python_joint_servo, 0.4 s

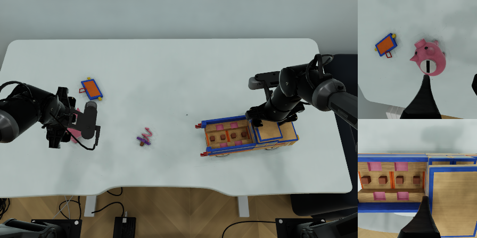R joints 12 100 -57 0 50 2, 293 -241 158, -2 -1 -100, 16 -99 0, 63. L joints -10 84 -43 14 39 72, 280 286 188, 25 6 -97, -97 8 -24, 59. Camera -3 6 854, 40 -1 -92, 0 -100 1
right.servo_j([0.201, 1.743, -0.992, 0.009, 0.879, 0.027])
right.gripper.move(0.063)
left.servo_j([-0.181, 1.474, -0.752, 0.250, 0.682, 1.249])
left.gripper.move(0.059)

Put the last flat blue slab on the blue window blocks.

right.servo_j([0.191, 1.735, -0.991, 0.004, 0.870, 0.032])
right.gripper.move(0.022)
